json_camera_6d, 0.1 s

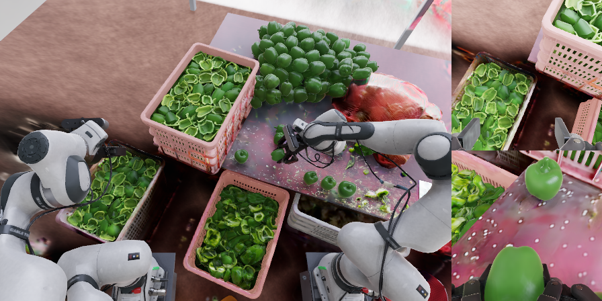R 248 29 1281, -59 48 64, -19 -86 47, 58. L -395 9 908, 3 4 100, 100 -3 -3, 89. Camera 1186, -1 -48 -88
{"right": {"position": [0.248, 0.029, 1.281], "rotation": [-0.781, -0.156, -0.604, -0.192, -0.861, 0.470], "gripper": 0.058}, "left": {"position": [-0.395, 0.009, 0.908], "rotation": [-0.030, -0.999, 0.037, 0.999, -0.031, -0.026], "gripper": 0.089}}

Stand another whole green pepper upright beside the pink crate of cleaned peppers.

{"right": {"position": [0.241, 0.020, 1.239], "rotation": [-0.866, -0.313, -0.390, 0.099, -0.872, 0.480], "gripper": 0.018}, "left": {"position": [-0.395, 0.009, 0.908], "rotation": [-0.030, -0.999, 0.037, 0.999, -0.031, -0.026], "gripper": 0.089}}
